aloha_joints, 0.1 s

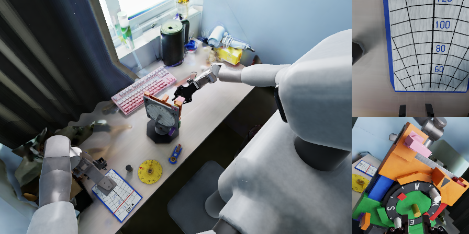R joints 45 40 -69 -54 55 -61 68, 436 -81 143, -3 100 2, 84 1 54, 18. L joints -76 57 92 -76 33 -60 -54, 445 343 41, 1 -6 -100, -13 99 -6, 25. Camera 91 256 798, 37 -36 -85, -69 -72 0
[-1.323, 0.988, 1.605, -1.329, 0.581, -1.039, -0.939, 0.35, 0.788, 0.695, -1.209, -0.947, 0.955, -1.071, 1.183, 0.26]

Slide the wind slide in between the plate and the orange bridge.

[-1.355, 0.972, 1.637, -1.286, 0.613, -1.075, -0.951, 0.37, 0.788, 0.695, -1.209, -0.947, 0.955, -1.071, 1.183, 0.26]
